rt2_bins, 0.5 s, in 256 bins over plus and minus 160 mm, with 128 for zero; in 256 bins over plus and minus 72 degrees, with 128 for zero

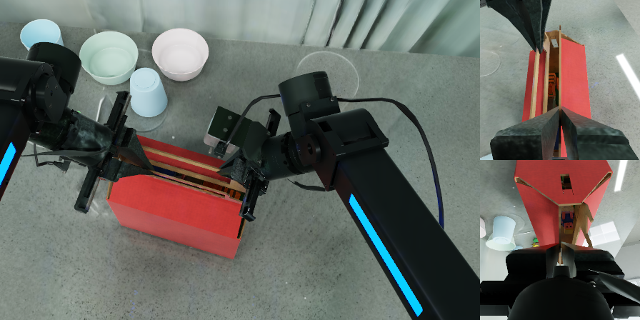R 423 -31 229, 12 63 -77, -95 30 10, 3. L 419 83 242, -6 -66 -75, -94 29 -18, 2. Camera 168 6 853, 40 -9 -91, -2 -100 8

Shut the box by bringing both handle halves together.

0 126 128 120 128 129 128 255 137 125 114 129 132 128 255
